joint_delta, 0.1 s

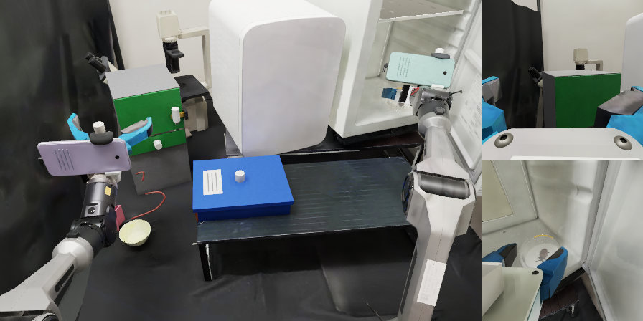R joints -22 122 -123 3 26 134, 640 -554 271, 85 -40 -35, -43 -90 0, 88. L joints -3 85 -50 -5 -43 144, 526 253 332, 96 -4 28, -4 -100 -2, 135. Camera -219 32 744, 79 -9 -61, -12 -99 -1

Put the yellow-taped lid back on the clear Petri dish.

R499495529509471492498
